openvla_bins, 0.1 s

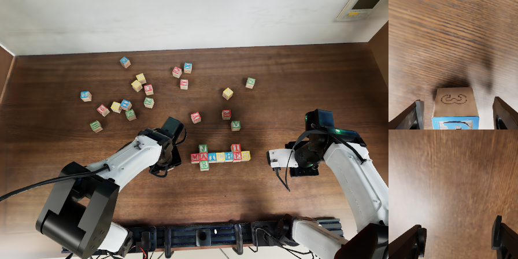R 314 110 709, 0 36 93, -6 -93 36, 61. L -95 124 779, 0 37 93, 93 -35 13, 57. Camera 794, 0 -36 -93

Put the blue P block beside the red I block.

128 128 128 128 128 128 155 129 128 128 128 129 130 144
